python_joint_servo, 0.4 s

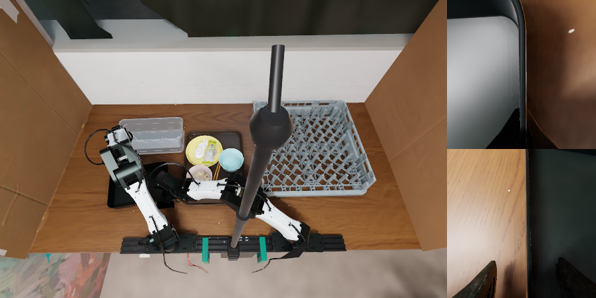R joints 70 140 100 -4 -18 -30, 175 341 35, -5 74 -67, 97 20 15, 50. L joints 28 131 96 -62 -11 -70, 332 479 20, -20 13 -97, 97 16 -18, 2. Camera -140 43 1006, 51 0 -86, -1 -100 0
right.servo_j([1.221, 2.450, 1.738, -0.076, -0.314, -0.517])
right.gripper.move(0.050)
left.servo_j([0.492, 2.288, 1.673, -1.084, -0.198, -1.216])
left.gripper.move(0.002)

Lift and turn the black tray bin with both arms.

right.servo_j([1.222, 2.463, 1.747, -0.076, -0.318, -0.517])
right.gripper.move(0.049)
left.servo_j([0.492, 2.288, 1.674, -1.084, -0.196, -1.216])
left.gripper.move(0.000)
